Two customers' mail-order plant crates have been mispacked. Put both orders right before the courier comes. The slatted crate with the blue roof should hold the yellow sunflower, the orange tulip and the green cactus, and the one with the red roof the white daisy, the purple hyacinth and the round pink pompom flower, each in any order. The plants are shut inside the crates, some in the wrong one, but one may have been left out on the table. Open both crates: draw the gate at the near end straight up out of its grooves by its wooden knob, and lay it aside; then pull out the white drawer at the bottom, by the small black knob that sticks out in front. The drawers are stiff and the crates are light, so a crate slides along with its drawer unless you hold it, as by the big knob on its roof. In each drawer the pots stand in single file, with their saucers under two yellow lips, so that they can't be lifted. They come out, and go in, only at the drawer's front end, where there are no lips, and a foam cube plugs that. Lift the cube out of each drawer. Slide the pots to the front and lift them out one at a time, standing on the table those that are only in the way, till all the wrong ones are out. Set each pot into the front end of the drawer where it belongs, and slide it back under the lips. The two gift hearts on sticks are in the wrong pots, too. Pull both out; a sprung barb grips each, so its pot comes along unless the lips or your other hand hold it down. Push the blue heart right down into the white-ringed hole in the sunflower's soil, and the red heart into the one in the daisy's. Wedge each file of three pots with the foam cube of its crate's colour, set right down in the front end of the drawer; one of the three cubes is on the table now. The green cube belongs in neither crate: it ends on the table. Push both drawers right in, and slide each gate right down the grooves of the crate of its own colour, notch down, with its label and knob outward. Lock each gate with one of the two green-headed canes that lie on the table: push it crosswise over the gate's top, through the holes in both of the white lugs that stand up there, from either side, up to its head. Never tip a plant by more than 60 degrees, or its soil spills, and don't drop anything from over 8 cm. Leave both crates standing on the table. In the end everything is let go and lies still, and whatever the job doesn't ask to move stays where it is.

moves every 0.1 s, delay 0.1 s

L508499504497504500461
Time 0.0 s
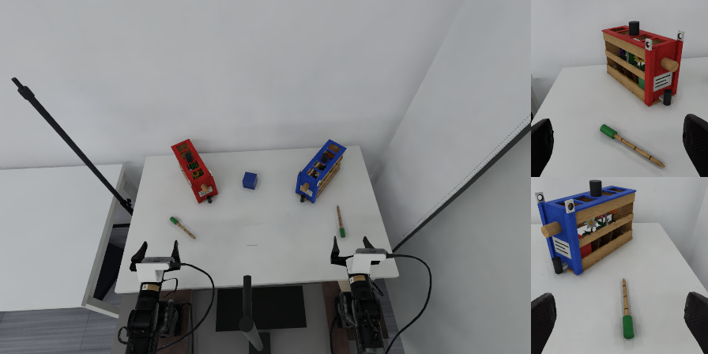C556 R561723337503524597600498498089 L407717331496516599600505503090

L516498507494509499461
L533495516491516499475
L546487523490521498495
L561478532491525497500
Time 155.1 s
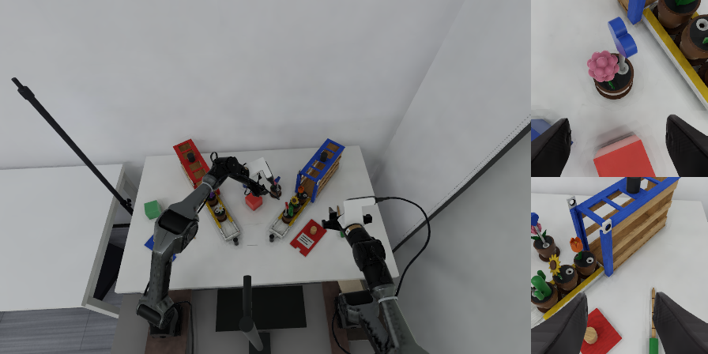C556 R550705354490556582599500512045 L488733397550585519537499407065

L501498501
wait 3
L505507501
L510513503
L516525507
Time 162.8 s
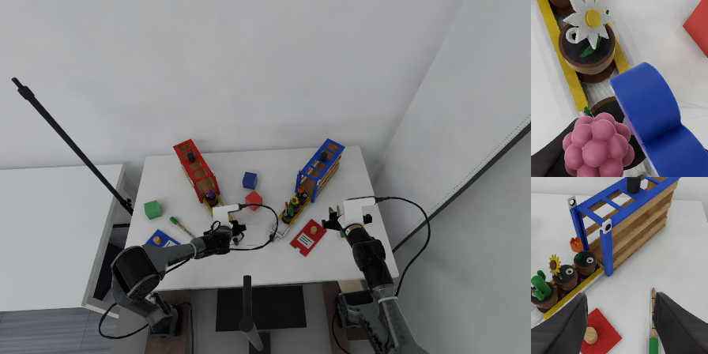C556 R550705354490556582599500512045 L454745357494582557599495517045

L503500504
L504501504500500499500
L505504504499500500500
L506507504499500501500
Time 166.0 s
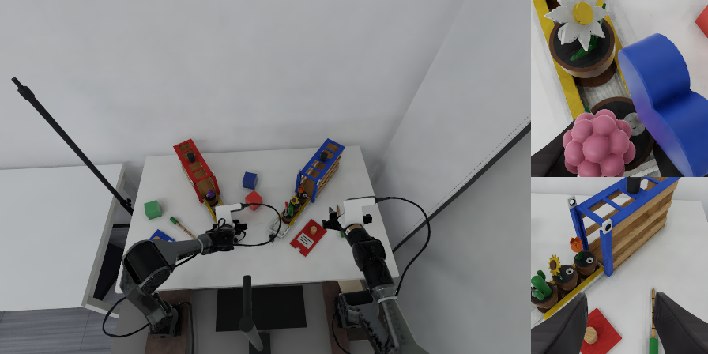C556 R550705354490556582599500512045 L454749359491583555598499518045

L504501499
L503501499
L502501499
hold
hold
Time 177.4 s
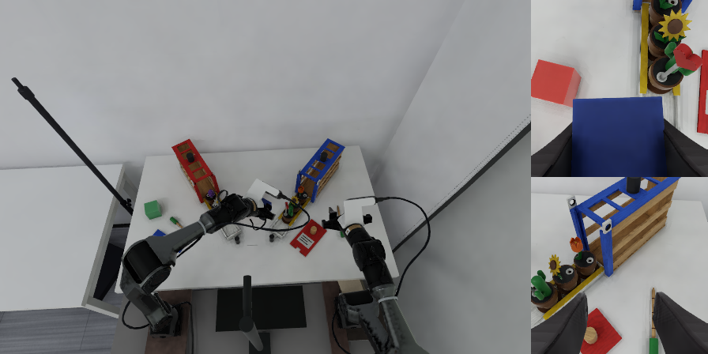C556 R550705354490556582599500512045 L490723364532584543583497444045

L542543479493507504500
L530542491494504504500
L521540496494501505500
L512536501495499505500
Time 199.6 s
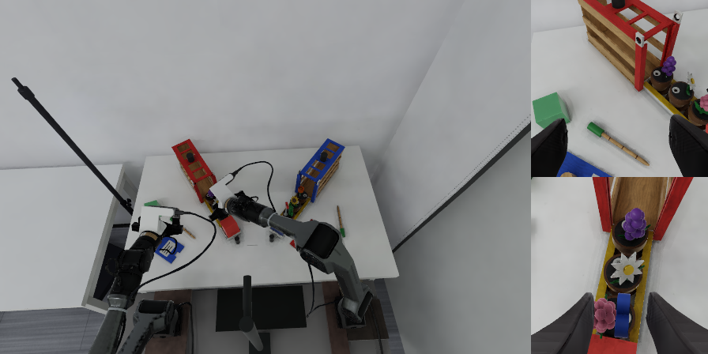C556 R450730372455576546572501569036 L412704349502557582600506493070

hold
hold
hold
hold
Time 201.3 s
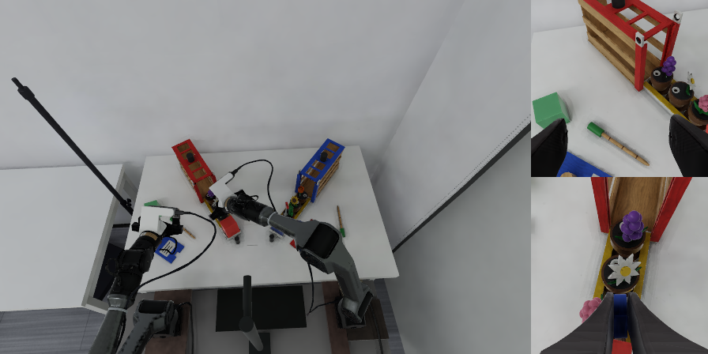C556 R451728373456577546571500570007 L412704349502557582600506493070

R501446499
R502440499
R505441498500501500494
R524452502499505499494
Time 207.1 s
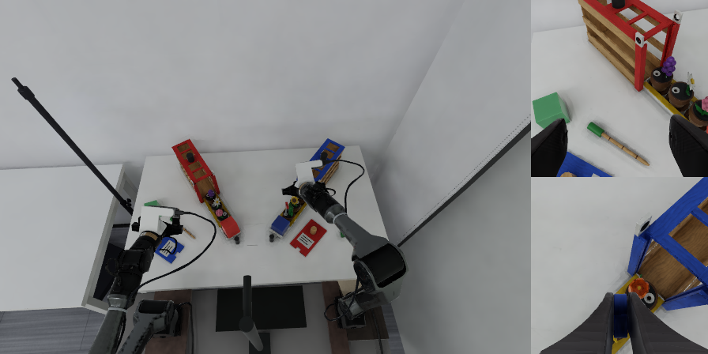C556 R522719385489577563599500517008 L412704349502557582600506493070

R500503500
R500503500
R500502500
hold
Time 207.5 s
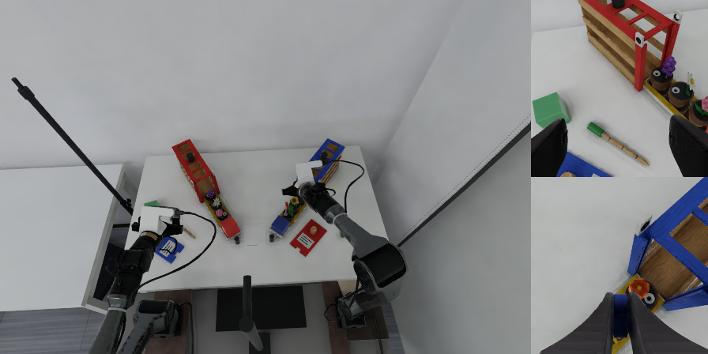C556 R522719385489577563599500517008 L412704349502557582600506493070

hold
hold
R499503501
R498506502
R498506502499500500493
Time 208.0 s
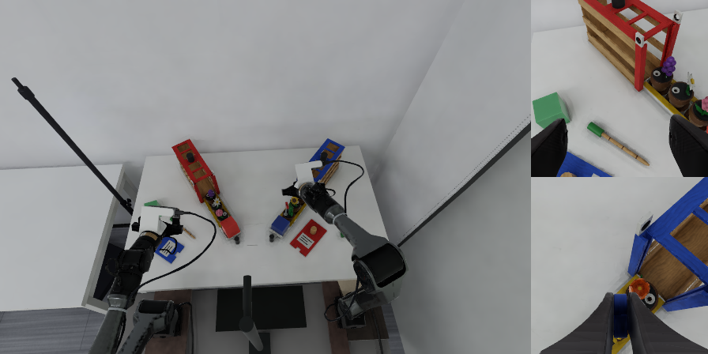C556 R521720385489576563598500517008 L412704349502557582600506493070

R499507502498500499493
R499507502
R499506502
R499506502498500500493
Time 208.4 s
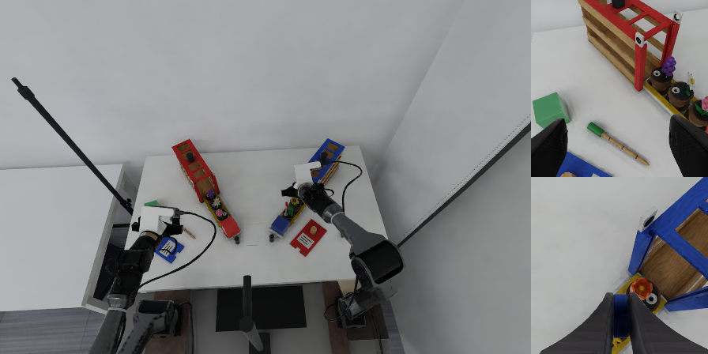C556 R521722386490577562598499518008 L412704349502557582600506493070

R498508502
R498507501498500500493
R499506501
R499506500500501501493
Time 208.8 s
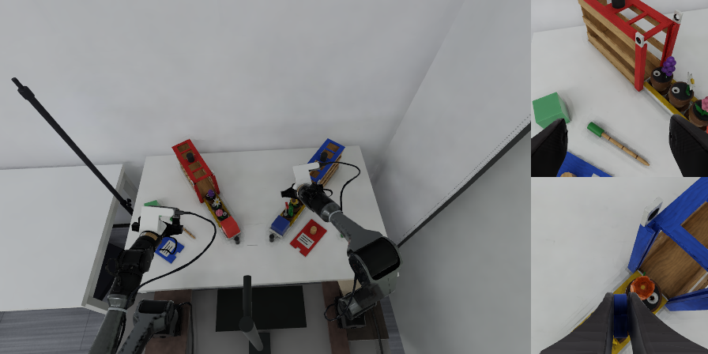C556 R521725386491579561598498518008 L412704349502557582600506493070

R499507499
R499509499501501502493
R500509499
R500509499501500502493
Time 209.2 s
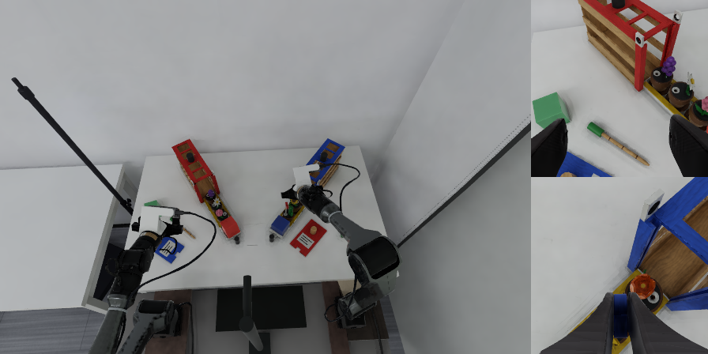C556 R521727386491578561598498518008 L412704349502557582600506493070

R499508499
R499507499502501502493
R500508499
R500508498
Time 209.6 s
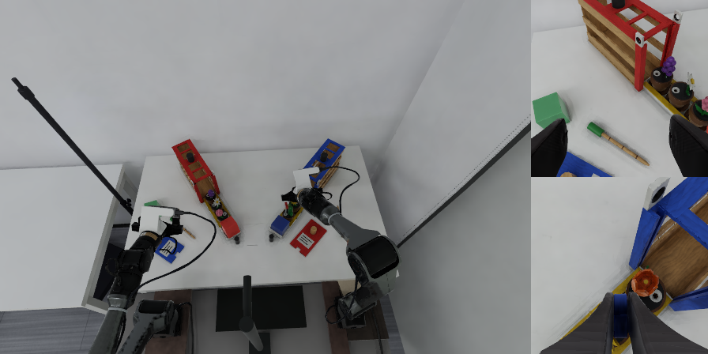C556 R521730386490577563598499518008 L412704349502557582600506493070

R500508498
R500500500
R500500500500500500493
hold
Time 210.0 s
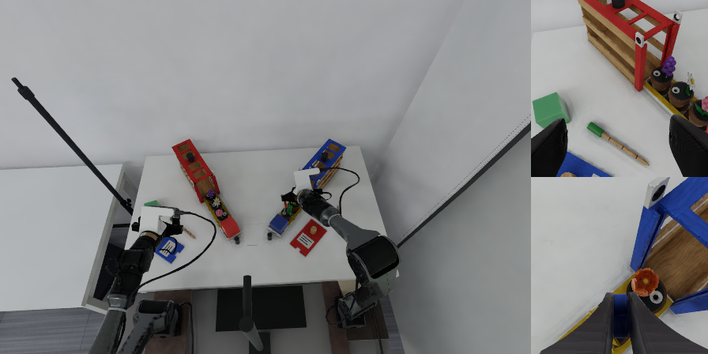C556 R521730386489576565598499518008 L412704349502557582600506493070

hold
hold
R501501499499501500515
R500501499500501500515
R501501500500500500512
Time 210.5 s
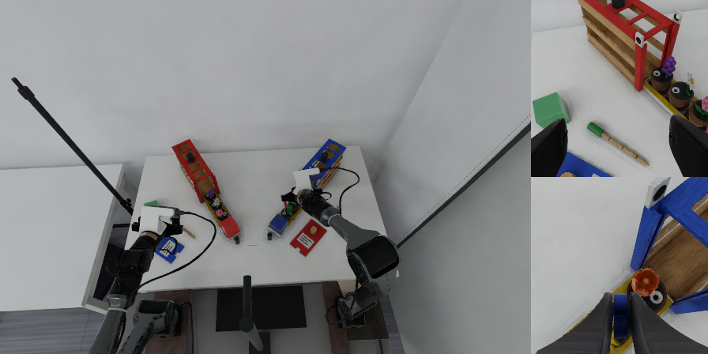C556 R521730386489576564598499518015 L412704349502557582600506493070

hold
hold
hold
hold
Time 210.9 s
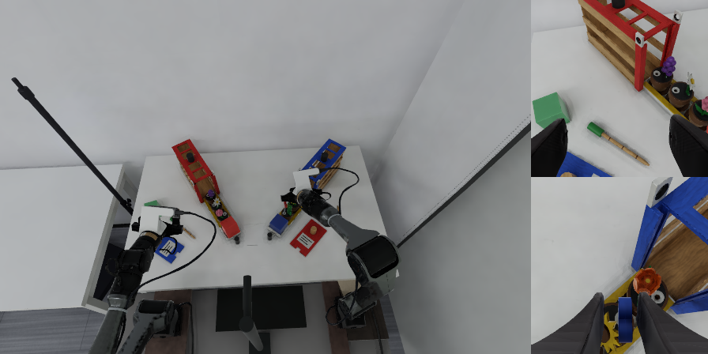C556 R521730386489576565598499518022 L412704349502557582600506493070

R502493495
R502487490
R500477481
R497469473500502500500
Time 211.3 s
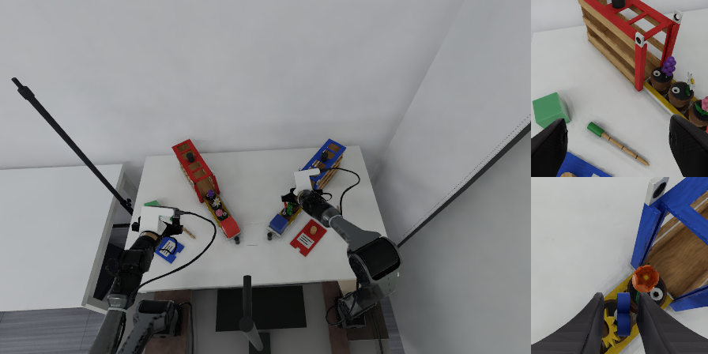C556 R521729385489576564598500518022 L412704349502557582600506493070

R488468463501504500500
R480469457502506500500
R478479457504509501500
R482488460505510500500
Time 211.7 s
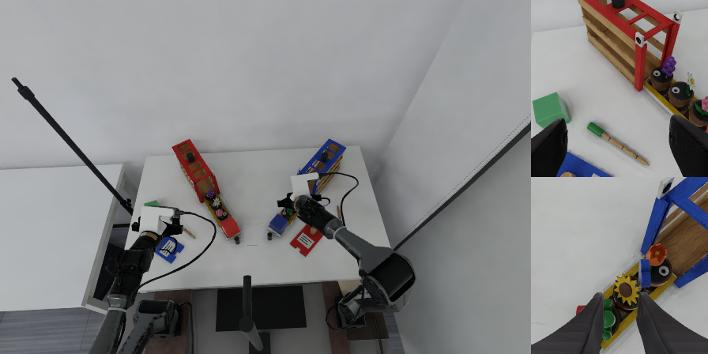C556 R516719373489575566599501515022 L412704349502557582600506493070

R487497468506509499500
R492500475506508498500
R498499484506506497500
R502498490506506496500
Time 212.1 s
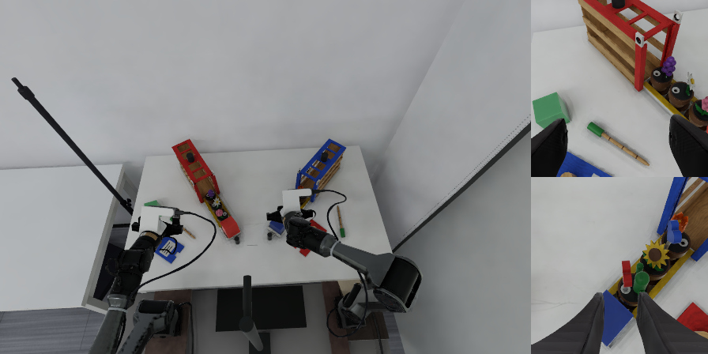C556 R509718361491572569600504508022 L412704349502557582600506493070

R506497497505504495500
R509496501504504495500
R511497503503503494500
R512497503503503494500
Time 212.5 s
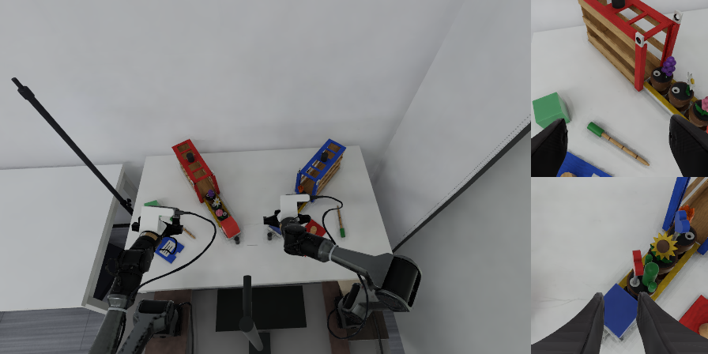C556 R507718359491570571600506506022 L412704349502557582600506493070

R511497503503502494500
R511497503503502494500
R510497503503502494500
R507498502502502496500
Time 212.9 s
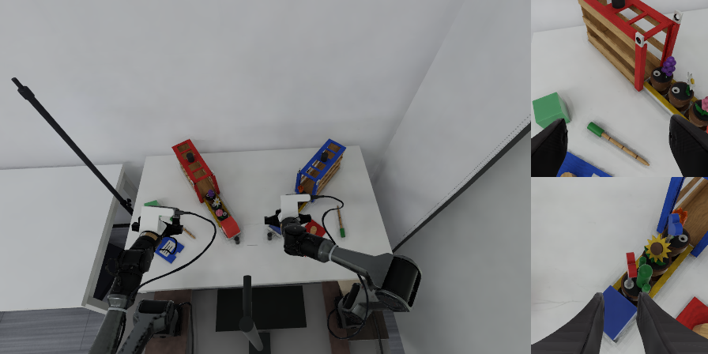C556 R508718359494569572600503506022 L412704349502557582600506493070

R504499501
hold
hold
hold
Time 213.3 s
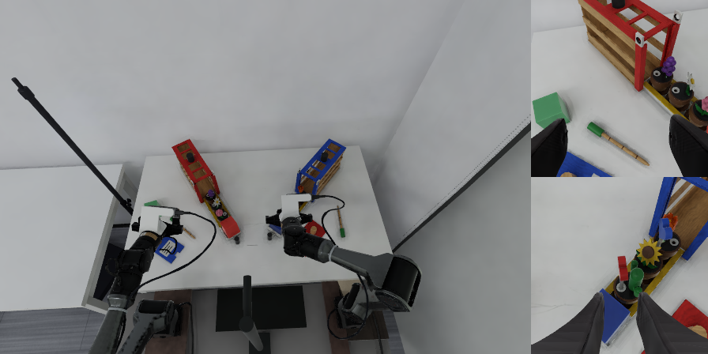C556 R510717360496568573600501504022 L412704349502557582600506493070

hold
R501507507500500500513
R503513514500500500513
R503523523500500500507
R500530529
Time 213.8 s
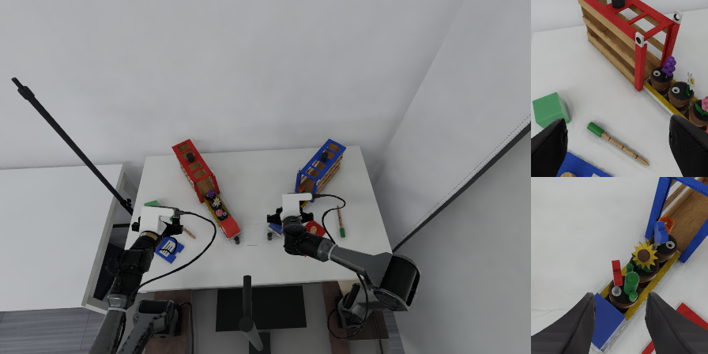C556 R511719362498568573600500503034 L412704349502557582600506493070

R499529528
R499524524
R499518519
R500515516
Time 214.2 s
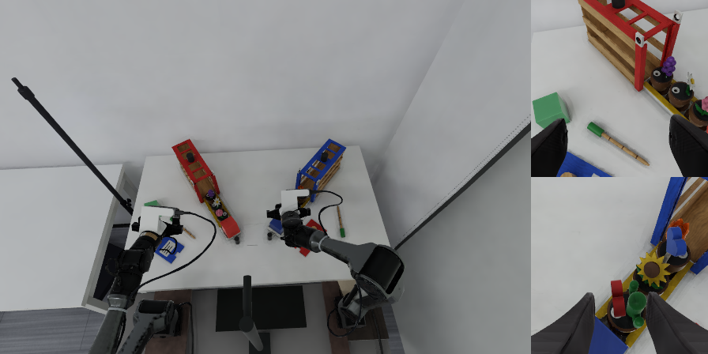C556 R510727370497568573600500505035 L412704349502557582600506493070

R501510510
R501504506
R501500503
R502500502
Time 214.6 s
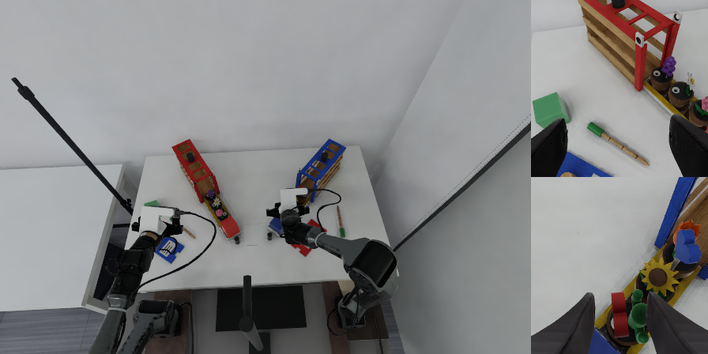C556 R510730373496568573600500506035 L412704349502557582600506493070

R502500502
R502500502499503501500
hold
hold
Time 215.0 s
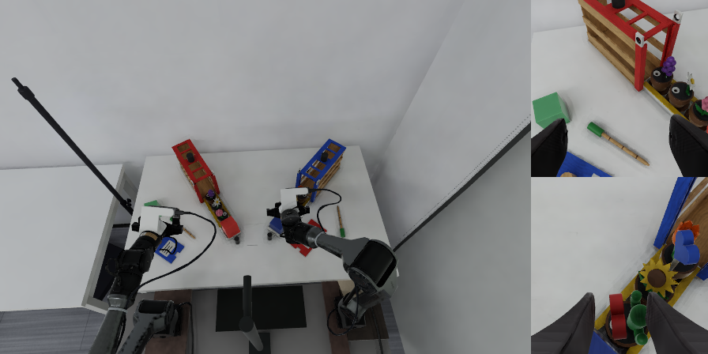C556 R510731374496568573600500505035 L412704349502557582600506493070

hold
hold
hold
hold
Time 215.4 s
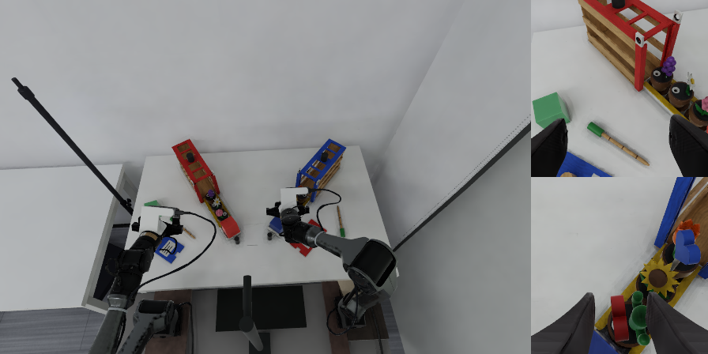C556 R510730374497568573600501504035 L412704349502557582600506493070

hold
hold
hold
hold
R500500500500500500466
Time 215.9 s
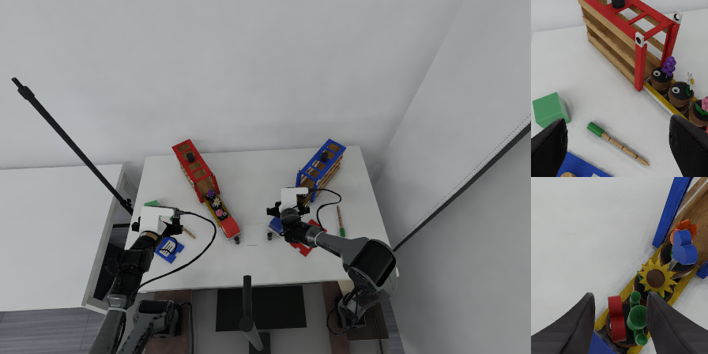C556 R510730374497568573600500503035 L412704349502557582600506493070

R500500500500500500466
R500500500500500500480
R500500500500500500493
R500500500500500500494
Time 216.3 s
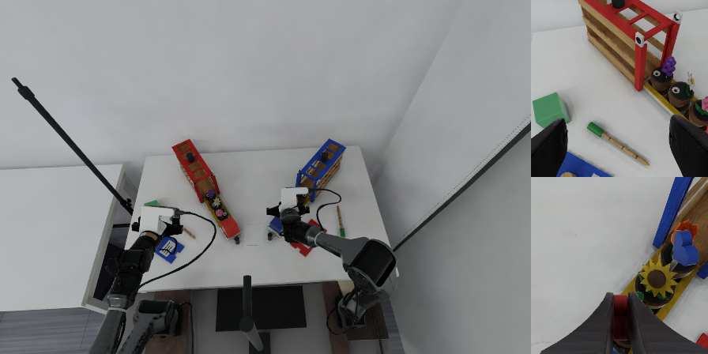C556 R510730374497568573600501503007 L412704349502557582600506493070

R500500500500500500494
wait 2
R500494499 L494503492502498500500
R500487499 L488506485503496500500
R500477500 L481513474505492500500
R500468500 L477516468506490500500
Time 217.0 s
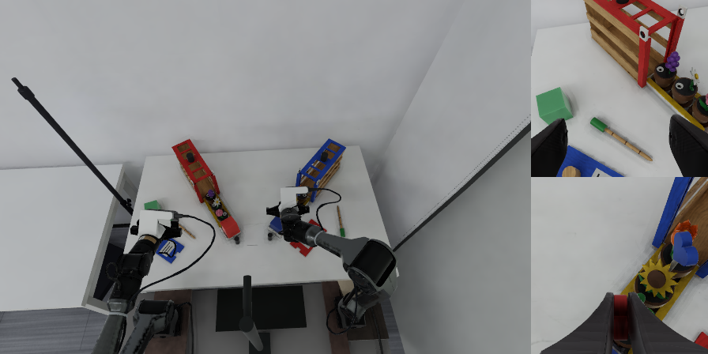C556 R510730374498569572600500503007 L410706346500556583600507496070

R500456500502499501494 L480516472506490499500
R499448500502498502494 L483514479505492500500
R496444499502497502494 L490509488502495500500
R492443498502496502494 L495505495
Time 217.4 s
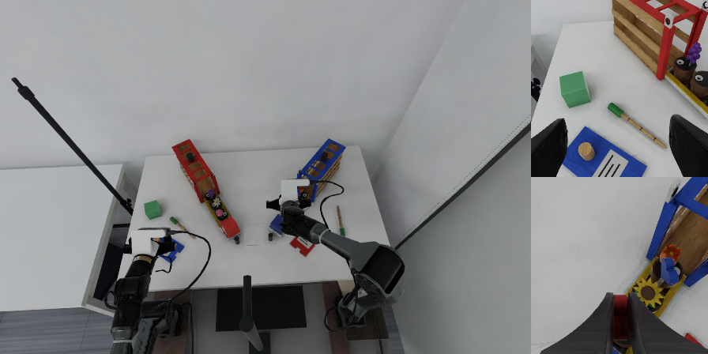C556 R511717374499569572600499502007 L404710337491550586600506506070

R468458498502491502494 L498502499
R445472499502485502493 L499503500
R423485497502480502493 L500503500
R413494495502477502493 L500503500
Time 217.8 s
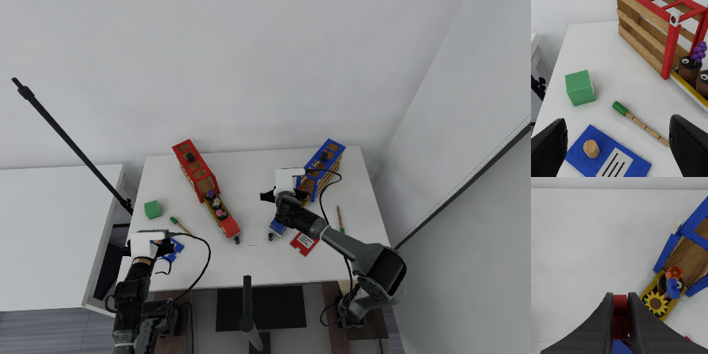C556 R503705373495569572600499508008 L404710336490549587599507507070

R410495492502477502493 L500503500
R409493490502477503493 L500502500
R409490489503477504493
R409489489503477504493
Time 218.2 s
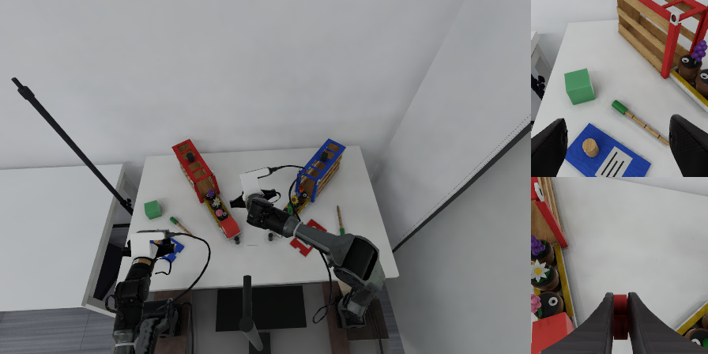C556 R476706370481571568595498530008 L404710336490549586599507507070

R411488488503477505493
R413486487503477506493
R423484486504479506493
R432482485504481507493
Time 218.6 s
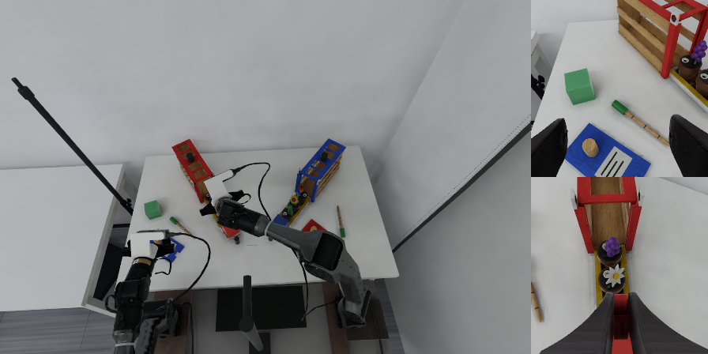C556 R450709367468572561587497549008 L404710336490549586600506508070

R448480486504485508493
R460477488504488509493
R474474491504491509493
R482471493504494510493
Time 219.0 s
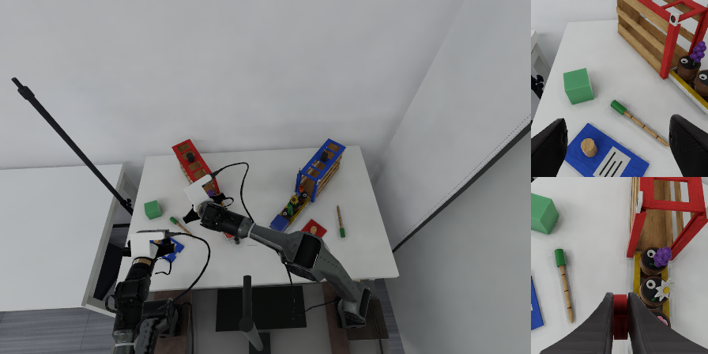C556 R437713363462574556580496560008 L404710336491549586600506508070

R487469495504495510493
R487468495505496510493
R487469495505496510493
R488469495504496510493
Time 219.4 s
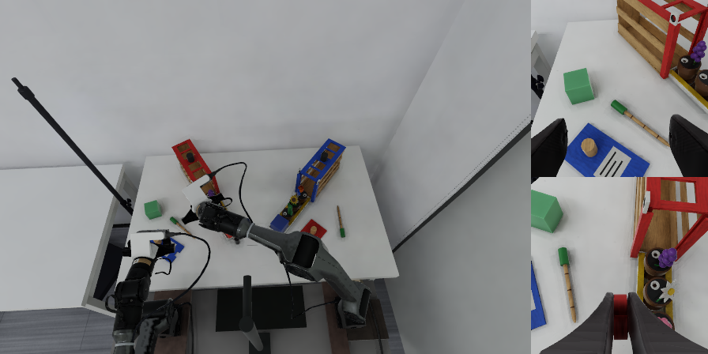C556 R436713363461574555579496561008 L404710336490549586600506508070

R489471496504496510493
R491475498504497509493
R494483499503498506493
R497493499
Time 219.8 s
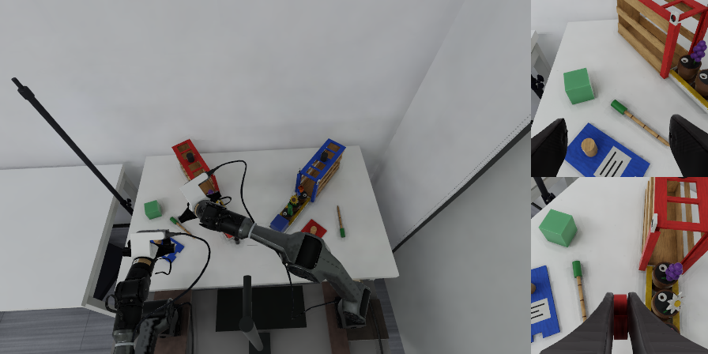C556 R433706362454569556577500563008 L404710336490550586600506508070

hold
R500502501
R500502501
R500502501
R500502501
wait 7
R504502509
R507502517
R513502531
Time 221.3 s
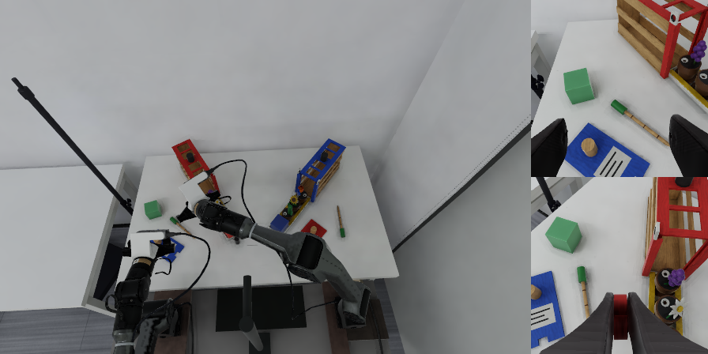C556 R433705363453568557577500564008 L404710336490550586600506508070

R516502540
R516501543
R515498541
R510497531
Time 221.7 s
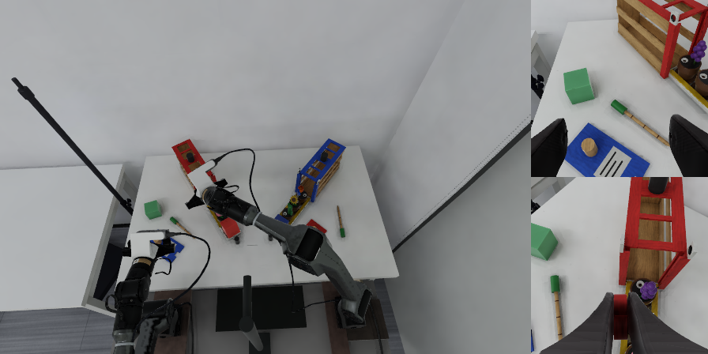C556 R438707375455569557578499563008 L404710336490550586600506508070

R507496522
R502496511
R499496504
R497495501
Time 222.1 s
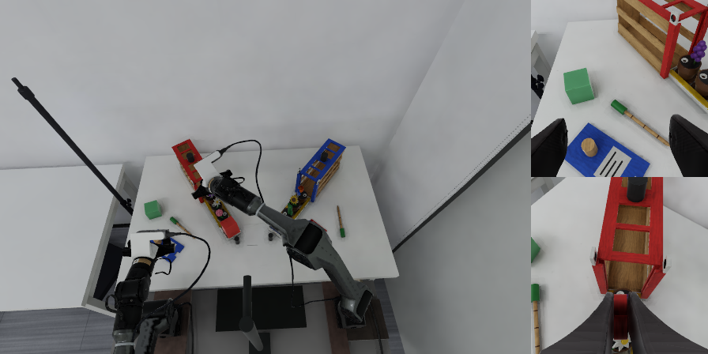C556 R440707383455569557577499563008 L404710336490550586600506508070

R497495500
R498495499
R498495499
R498503500
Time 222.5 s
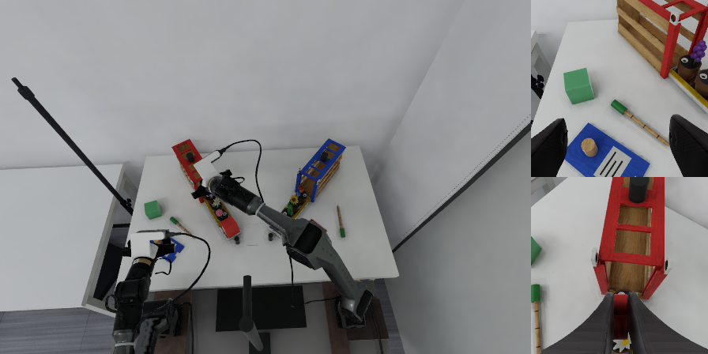C556 R440707383454569556577499564008 L404710336490550586600506508070

R499511501
R500520501
R500525500
R501521500
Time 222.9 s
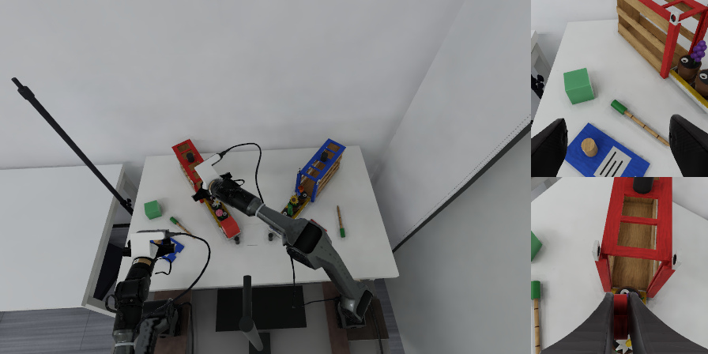C556 R439713383453570555576500565008 L404710336490550586600506508070

R502516501
R502511500
R502508500
R502502500
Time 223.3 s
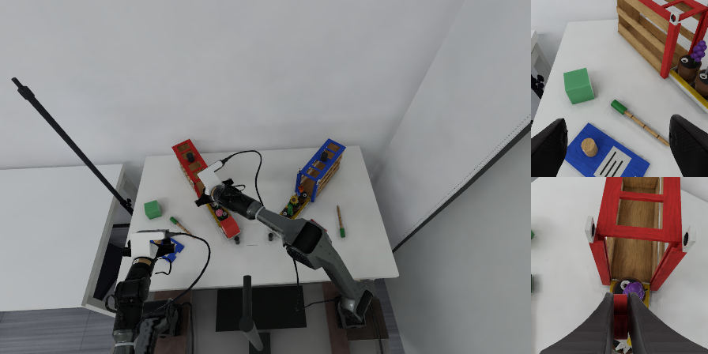C556 R440721383454570555577501564008 L404710336490550586600506508070

R502497500
R502494500
R502493500
R502494500
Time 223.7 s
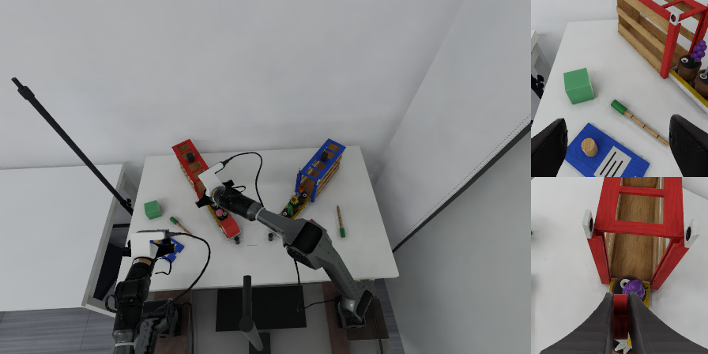C556 R440722383453569555577501564008 L404710336490550586600506508070

R502494500
R501495500
R501497500
hold
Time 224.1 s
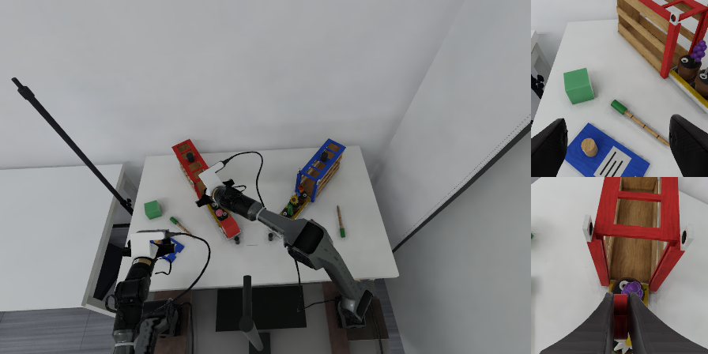C556 R440721383453568556577501564008 L404710336490550586600506508070

hold
hold
R499503501
R499506502500500499493
R499507502
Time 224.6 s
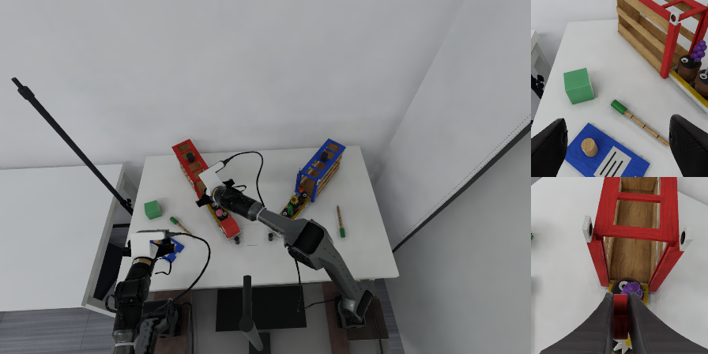C556 R440720383453568556577501564008 L404710336490550586600506508070

R498510502
R498513502499501498493
R498513502
R498514501
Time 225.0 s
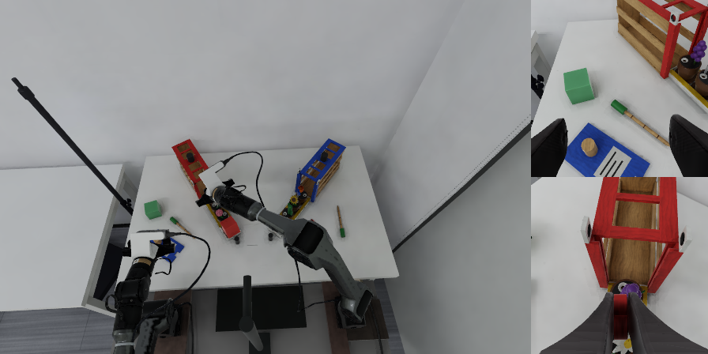C556 R440721383453568556577501563008 L404710336490550586600506508070

R498514501
R498513500
R497515499
R498518498
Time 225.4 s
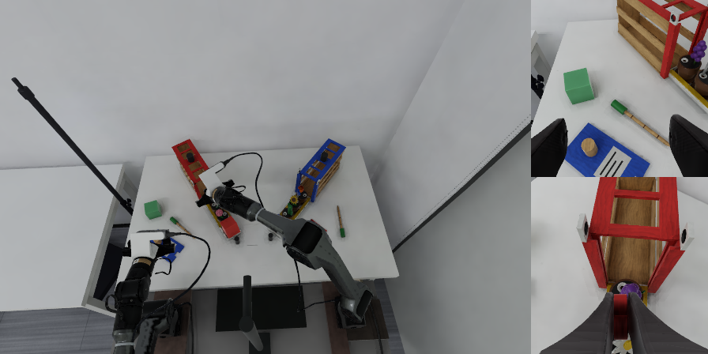C556 R440722384453568557578501563008 L404710336490550586600506508070

R498521497498499498493
R498522496498499498493
R498521497
R498519497
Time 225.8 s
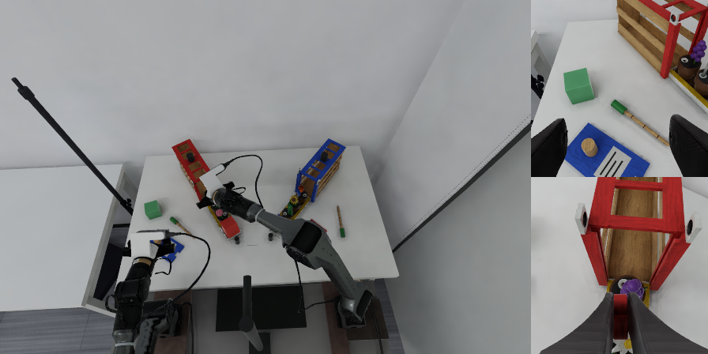C556 R440725383453568556578501563008 L404710336490550586600506508070

R499518497
R499517497
R499518497500499499493
R499519497
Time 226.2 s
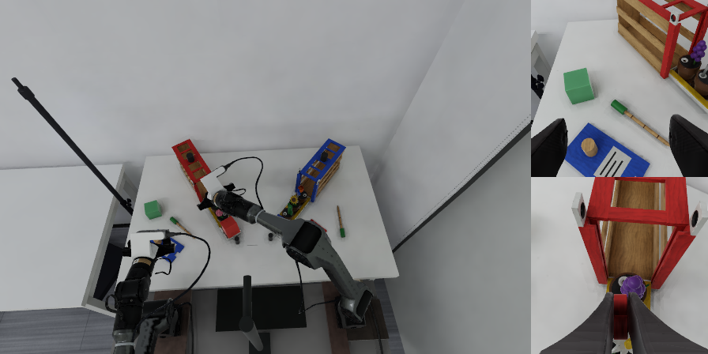C556 R440728383453567557578501563008 L404710336490550586600506508070

R499520497
R499516497
R500500500500500500493
hold
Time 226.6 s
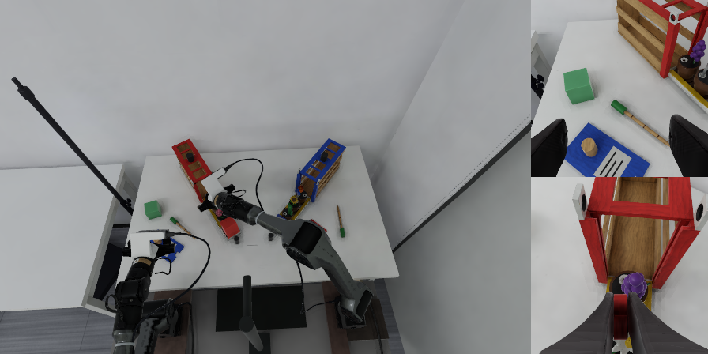C556 R440729383452566558577501564008 L404710336490550586600506508070

hold
R500502500
R500505500
R500508500
R500508500
R500511500
R500514500
R500514500
